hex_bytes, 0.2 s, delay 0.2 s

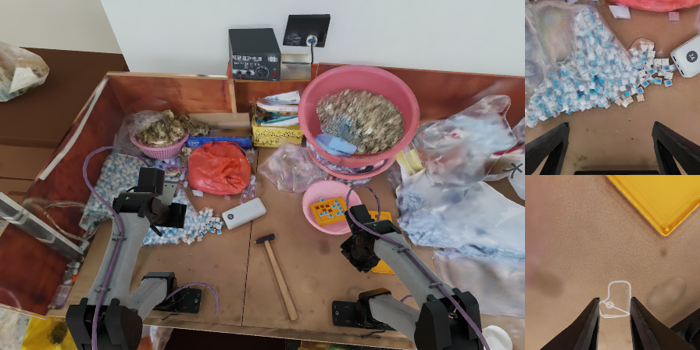R 313 909 285, 8 100 4, 61 -2 -79, 26. L -259 807 380, 3 94 33, 100 0 -8, 71. Camera 981, 2 83 55, 100 -2 0

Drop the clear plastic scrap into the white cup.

8078017FD80A801805C22800800800800800800360
